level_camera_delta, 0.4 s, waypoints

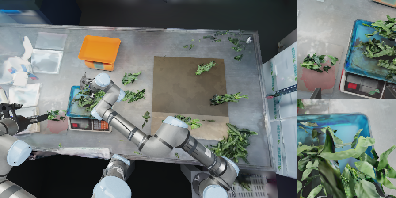R -469 1007 327, -58 81 5, 9 0 100, 53. L -615 752 107, -6 93 37, 99 0 16, 87. Camera 1137, -5 97 25, 100 5 0

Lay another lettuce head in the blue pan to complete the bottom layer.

R500505499500500500510 L500500500500500500501
